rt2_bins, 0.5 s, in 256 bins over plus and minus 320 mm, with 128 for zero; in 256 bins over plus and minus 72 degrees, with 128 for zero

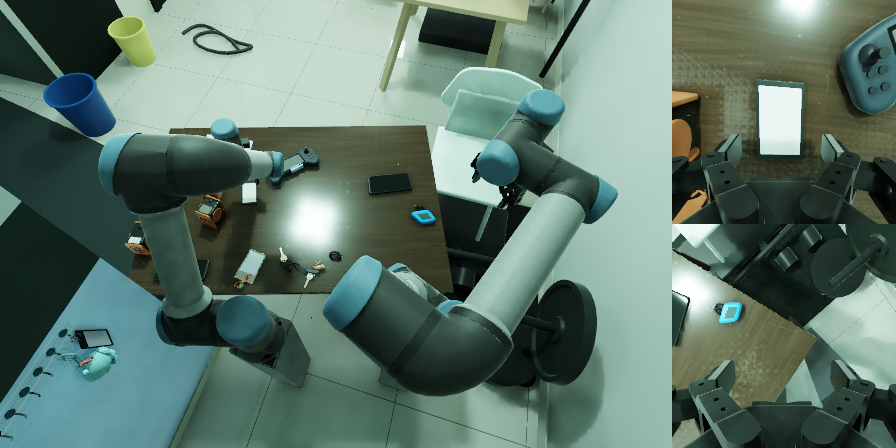R 320 -351 399, 0 -2 -100, -83 -55 1, 85. L 554 386 74, 0 0 -100, 15 -99 0, 72. Camera -196 17 1172, 47 2 -88, 3 -100 -1

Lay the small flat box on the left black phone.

0 128 128 128 128 128 128 0 129 129 106 128 128 128 39
